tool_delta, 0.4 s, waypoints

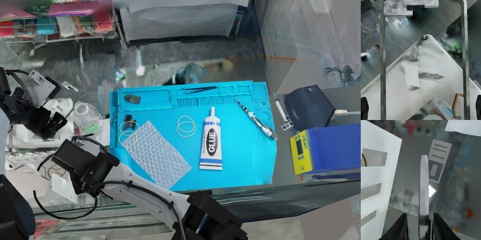R -235 938 202, -33 93 18, 89 25 37, 24. L -353 907 367, 25 90 36, 83 -1 -55, 98. Camera 956, 0 93 36, 100 0 0

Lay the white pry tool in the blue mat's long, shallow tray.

R497503505499500500499 L495502506499498499499
